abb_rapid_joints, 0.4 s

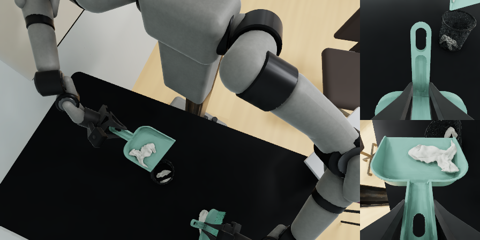R joints -17 77 -40 -138 36 40 -51, 307 -87 209, -25 67 -70, 88 -14 -46, 30. L joints -16 73 -43 -75 40 -40 -66, 401 312 151, 15 -85 -51, -99 -17 0, 18. Torso joints 709. Base. Camera 362 186 868, -28 -19 -94, -55 84 0
T_ROB_R: MoveAbsJ [-17.2,76.7,-39.8,-138.3,36.5,40.1,-50.7], vmax, fine, tool0;
T_ROB_R: g_MoveTo 30.2;
T_ROB_L: MoveAbsJ [-15.7,72.7,-42.8,-75.2,39.8,-40.2,-65.8], vmax, fine, tool0;
T_ROB_L: g_MoveTo 18.0;
Set_torso [709.0];
Set_base [0.0,0.0,0.0];

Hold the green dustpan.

T_ROB_R: MoveAbsJ [-30.8,66.3,-48.6,-140.3,39.6,60.9,-40.5], vmax, fine, tool0;
T_ROB_R: g_MoveTo 0.0;
T_ROB_L: g_MoveTo 0.0;
